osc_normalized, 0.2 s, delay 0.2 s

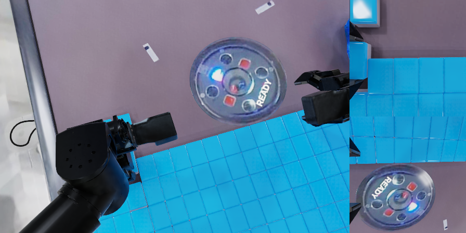R 407 -275 100, 37 34 -86, 92 0 39, 65. L 388 113 30, 0 -12 -99, -100 -2 0, 51. Camera 158 64 925, 32 -8 -94, -25 -97 0

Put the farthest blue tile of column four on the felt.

[0.000, 0.000, 0.000, 0.000, 0.000, 0.000, -0.23, -0.006, 0.002, 0.110, 0.004, 0.004, 0.002, 0.29]
